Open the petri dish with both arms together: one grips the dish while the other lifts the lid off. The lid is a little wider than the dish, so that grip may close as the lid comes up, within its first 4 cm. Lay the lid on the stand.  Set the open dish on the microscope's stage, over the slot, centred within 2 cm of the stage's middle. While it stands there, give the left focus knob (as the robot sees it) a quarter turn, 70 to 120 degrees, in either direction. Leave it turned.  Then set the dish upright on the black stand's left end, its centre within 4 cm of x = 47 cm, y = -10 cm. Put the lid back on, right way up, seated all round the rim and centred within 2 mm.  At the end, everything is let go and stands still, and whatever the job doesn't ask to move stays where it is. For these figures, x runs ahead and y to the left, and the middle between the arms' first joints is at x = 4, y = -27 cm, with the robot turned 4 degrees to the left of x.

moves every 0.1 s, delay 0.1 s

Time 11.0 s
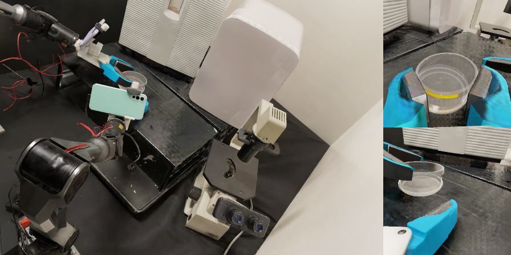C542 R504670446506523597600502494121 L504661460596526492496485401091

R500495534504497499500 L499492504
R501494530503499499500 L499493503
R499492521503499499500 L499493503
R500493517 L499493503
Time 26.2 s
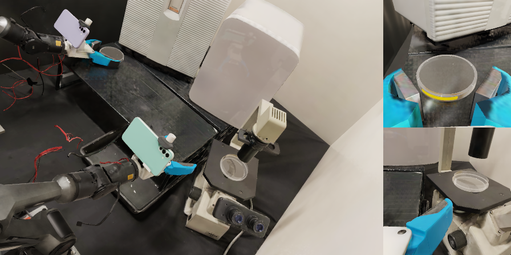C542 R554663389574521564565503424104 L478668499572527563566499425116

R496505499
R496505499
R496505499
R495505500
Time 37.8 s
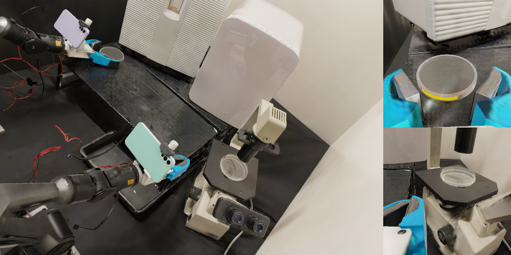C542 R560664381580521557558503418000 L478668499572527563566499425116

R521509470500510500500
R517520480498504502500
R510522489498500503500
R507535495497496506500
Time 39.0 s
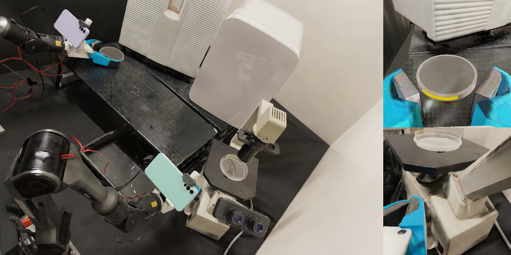C542 R574685378570532564566505425000 L478668499572527563566499425116

R512519519503494505500
R508523514502496504500
R502524507501498503500
R497524502499499503500
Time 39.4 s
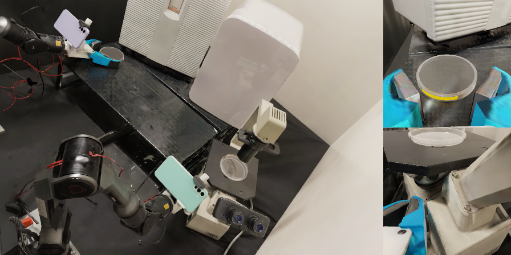C542 R578688383566531568570509429000 L478668499572527563566499425116

R493529497497500506500
R488539494495501510500
R483550491493501513500
R481556492492501515500
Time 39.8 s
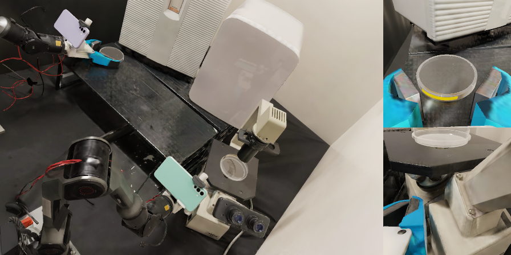C542 R578689384565530570571508430000 L478668499572527563566499425116

R479561492490501517500
R479561495491501517500
R479562497490501517500
R481559497490501516500
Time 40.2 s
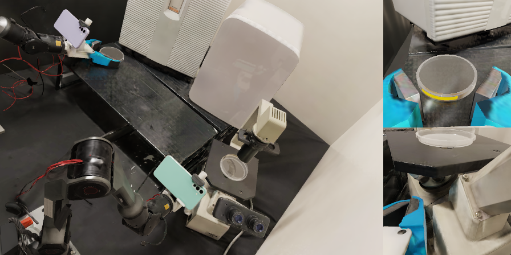C542 R578689386564529571572508431000 L478668499572527563566499425116

R483556495491502516500
R490537492493503513500
R496519490495504509500
R499504484497506506500
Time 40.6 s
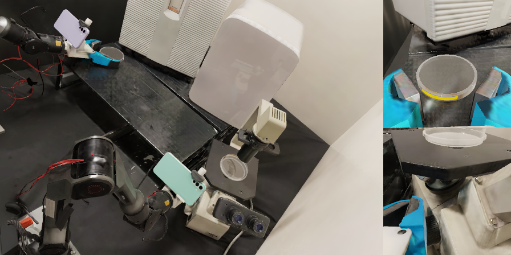C542 R577690389563531571573508432000 L478668499572527563566499425116

R500489482499506502500
R492489472499507500500
R482491466498507499500
R477499465496507500500
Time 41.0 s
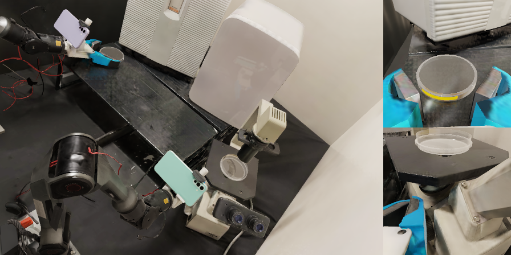C542 R576684382568531566568507427000 L478668499572527563566499425116

R477491469498510498500
R477481472500513496500
R480468480503516494500
R485463487505517494500
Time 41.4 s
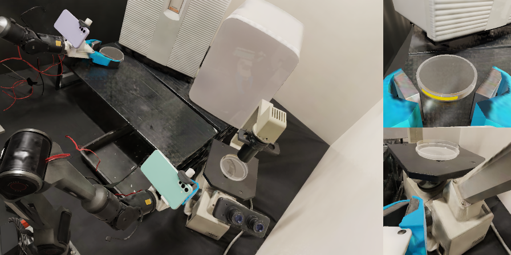C542 R569676374578525558559502419000 L478668499572527563566499425116

R490477490504513497500
R486490501502505501500
R479498514500497503500
R475499523499493503500
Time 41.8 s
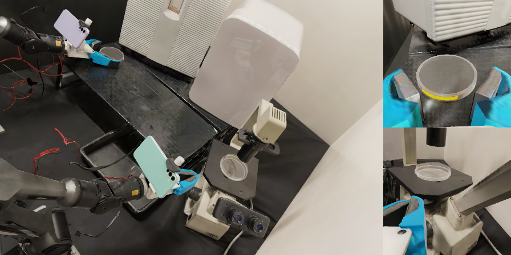C542 R565667374584519552552503415000 L478668499572527563566499425116

R484499516499495502500
R487498514499496501500
R488499513499495502500
R487499515498494501500
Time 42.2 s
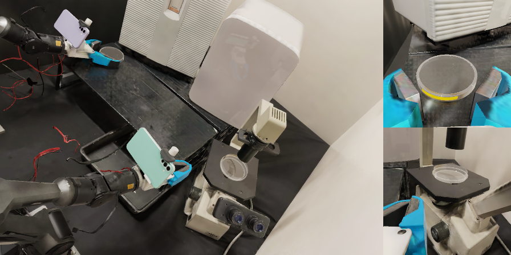C542 R559665382579520558558503419000 L478668499572527563566499425116

R488500514499495502500
R489501512499495501500
R491501509499496501500
R492501508499497501500
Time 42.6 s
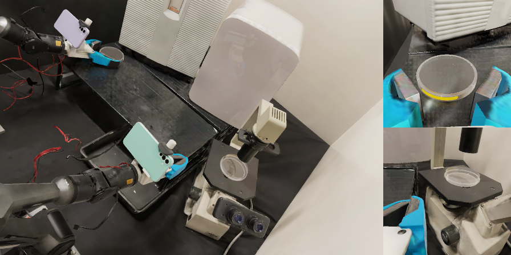C542 R556664385576521561562503422000 L478668499572527563566499425116

R492501508499497501500
R493500507499497501500
R493501506499497501500
R495501505
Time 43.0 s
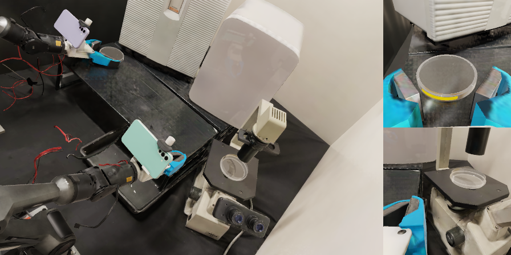C542 R555664388575521563564503423000 L478668499572527563566499425116

R496502503
R497503502
R497503501
R498503501
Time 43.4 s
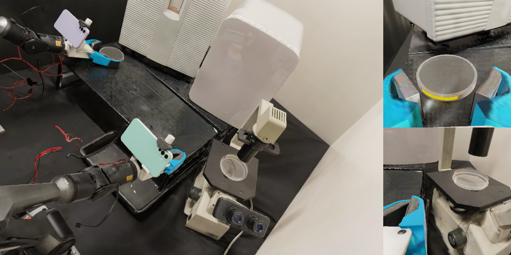C542 R554663388574521564565503424000 L478668499572527563566499425116

R498503500
R498503500
R498503500
R498503501
R498503501
R498502500
R499502500
R499502500
R499502500
R499502500
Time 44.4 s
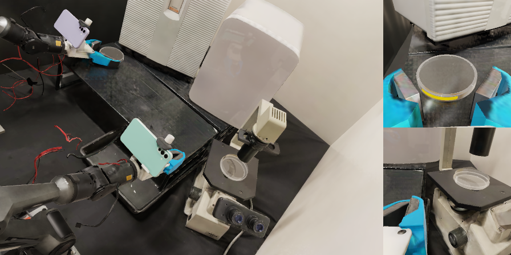C542 R554664389573521565566503425000 L478668499572527563566499425116

R499502500
R499502500
R498502501
R499502500
